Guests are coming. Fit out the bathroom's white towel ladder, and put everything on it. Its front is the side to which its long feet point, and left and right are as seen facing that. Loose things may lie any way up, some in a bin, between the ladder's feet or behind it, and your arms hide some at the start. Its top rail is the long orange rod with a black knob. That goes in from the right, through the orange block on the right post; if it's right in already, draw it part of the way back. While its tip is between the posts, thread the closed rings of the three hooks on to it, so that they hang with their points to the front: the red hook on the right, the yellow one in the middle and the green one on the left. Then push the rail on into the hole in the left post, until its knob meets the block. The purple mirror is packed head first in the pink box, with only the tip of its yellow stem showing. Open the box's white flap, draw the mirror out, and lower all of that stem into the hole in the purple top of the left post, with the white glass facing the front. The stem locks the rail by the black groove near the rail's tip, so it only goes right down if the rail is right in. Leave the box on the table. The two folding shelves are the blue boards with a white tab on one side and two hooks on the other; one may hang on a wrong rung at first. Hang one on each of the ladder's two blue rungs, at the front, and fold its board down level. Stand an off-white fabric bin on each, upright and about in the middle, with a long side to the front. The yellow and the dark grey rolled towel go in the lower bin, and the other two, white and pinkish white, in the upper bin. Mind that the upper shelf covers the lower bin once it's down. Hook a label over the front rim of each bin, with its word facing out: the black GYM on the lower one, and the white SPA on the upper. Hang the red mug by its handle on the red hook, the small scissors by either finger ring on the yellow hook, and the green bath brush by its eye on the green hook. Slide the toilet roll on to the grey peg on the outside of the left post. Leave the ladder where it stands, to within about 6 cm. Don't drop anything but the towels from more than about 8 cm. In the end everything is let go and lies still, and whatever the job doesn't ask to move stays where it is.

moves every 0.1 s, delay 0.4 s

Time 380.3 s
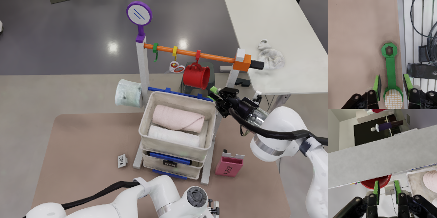C557 R544695393428504569491598484031e618679240 L524804299500600500500500400045e427683259

R505501495 L499504501
R503501497 L499505501
L500506501
R499502500 L500507501
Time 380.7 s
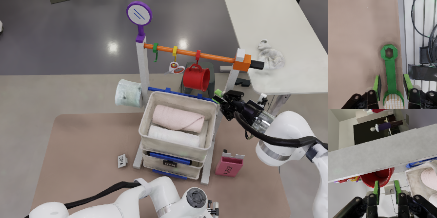C557 R548695389428505569491598484031e621680236 L524807299500600500500500400045e429683260

L500506501
L500503501
hold
L500500501500501499460
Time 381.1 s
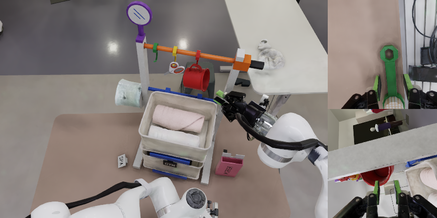C557 R549695388428505569491598484031e622681234 L524809299500600500500500400045e429684260

L500500501500501499460
L499500500500500500460
L499499499499500500468
L499500499499500500477
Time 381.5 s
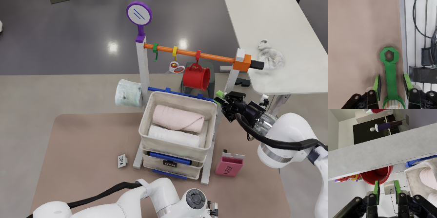C557 R549695388428505569491598483031e622681235 L524811299500600500499500400043e430684260

L500500500500500500482
L500500500500500500483
L500500500500500500483
hold
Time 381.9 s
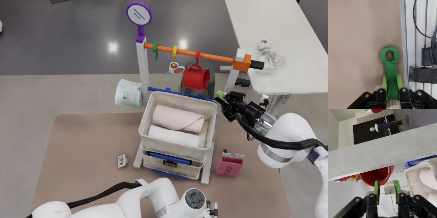C557 R549695388428505569491598483031e622681235 L524811299500600500499500400018e430684260

hold
hold
hold
hold
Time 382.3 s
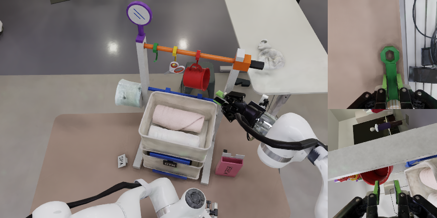C557 R549695388428505569491598483031e622681235 L524811299500600499499499400018e430684260

hold
hold
hold
hold
